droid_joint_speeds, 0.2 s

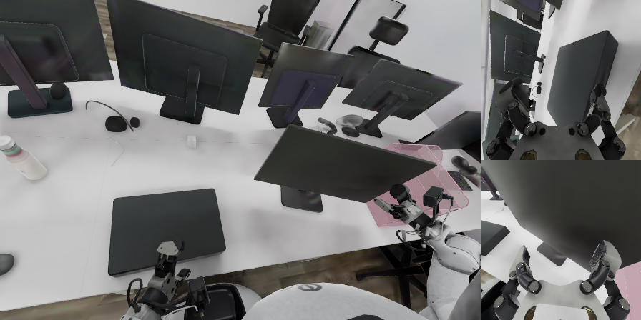R joints -112 -59 151 -109 -17 -52 47, 342 -497 312, 92 36 -19, 36 -93 0, 120. L joints 74 -7 -8 -135 118 38 -22, 253 171 169, 78 -53 -33, -51 -25 -82, 116. Camera 151 197 807, 52 -31 -80, -17 -95 26

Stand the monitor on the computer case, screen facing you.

[-0.08, 0.11, 0.03, 0.27, -0.02, -0.20, -0.25, 0.00, -0.26, -0.01, -0.21, -0.12, -0.82, -0.29, 0.55, 0.04]
